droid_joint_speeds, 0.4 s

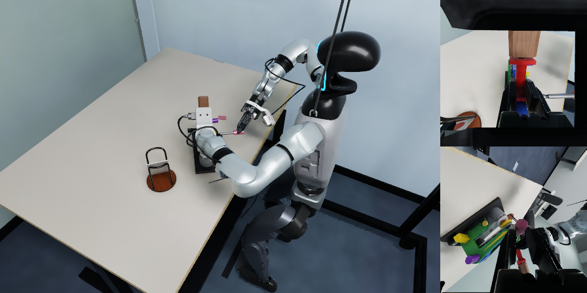R joints -106 -62 108 -27 -31 -11 2, 225 49 148, 11 81 -58, -41 57 71, 16. L joints -51 79 -46 -13 -71 19 -23, 326 106 160, 52 -73 -45, -81 -58 0, 14. Camera -94 711 843, 35 -59 -73, -86 -52 1

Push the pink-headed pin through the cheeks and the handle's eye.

[0.01, 0.02, 0.00, 0.02, 0.00, 0.00, 0.00, 1.00, 0.01, 0.01, 0.00, 0.00, 0.00, -0.01, 0.00, 1.00]
